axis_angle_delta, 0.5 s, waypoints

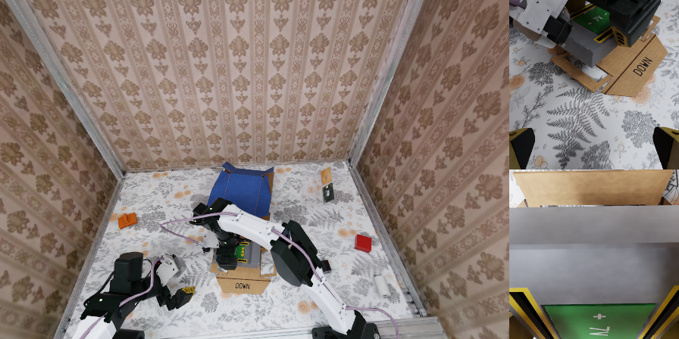R 270 25 78, -5 -12 -99, 99 -14 -3, 82. L 184 177 119, 41 -66 -62, -84 -54 1, 93. Camera -89 -35 896, 67 -4 -74, -7 -100 -1

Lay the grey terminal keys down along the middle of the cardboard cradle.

right position: -0.4 -2.0 -1.7; rotation: -1.00 -0.02 0.05 7.5; gripper: 4.1
left position: 0.0 0.0 0.0; gripper: 9.4
